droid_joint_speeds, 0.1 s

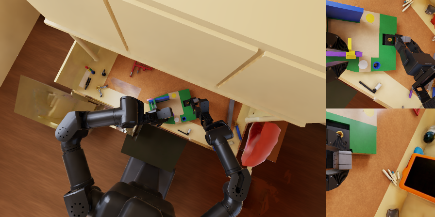R joints 91 -147 -74 -74 -95 27 -5, 660 -94 53, 57 41 -72, 58 -81 0, 32. L joints -96 42 -84 -103 107 68 17, 480 53 160, 28 -40 -87, -81 -58 1, 18. Camera 413 46 1126, 11 4 -99, 38 -93 0

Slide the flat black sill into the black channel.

[0.00, 0.00, -0.01, -0.03, -0.01, 0.00, -0.04, 1.00, 0.00, 0.00, 0.00, 0.00, 0.00, 0.00, 0.00, 0.81]
